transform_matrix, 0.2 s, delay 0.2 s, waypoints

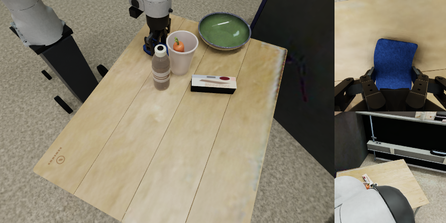R 415 242 28, 0 -1 -100, -18 98 -1, 60. Camera 794 -143 542, -30 34 -89, 75 66 0
matrix: -0.984 -0.179 -0.001 0.415 -0.179 0.984 -0.009 0.242 0.003 -0.009 -1.000 0.028; gripper: 0.060

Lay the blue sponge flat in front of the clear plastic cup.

matrix: -0.985 -0.170 -0.005 0.409 -0.170 0.985 -0.003 0.240 0.006 -0.002 -1.000 0.031; gripper: 0.020
